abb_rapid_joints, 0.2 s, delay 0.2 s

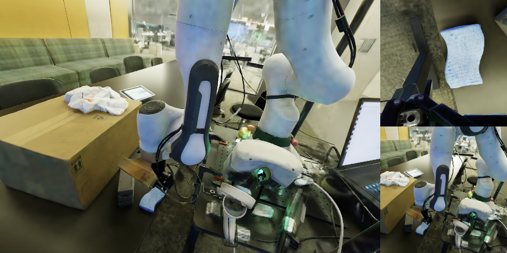R joints 38 37 -7 -142 2 175 135, 364 196 100, -2 -10 -99, 97 -26 0, 90. Camera 202 564 623, 16 -84 -52, -95 -27 16
MoveAbsJ [37.8,36.8,-6.8,-142.2,2.1,174.8,134.8], vmax, fine, tool0;
g_MoveTo 90.4;

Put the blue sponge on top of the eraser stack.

MoveAbsJ [35.4,49.7,-5.0,-135.4,2.7,180.6,134.5], vmax, fine, tool0;
g_MoveTo 90.6;
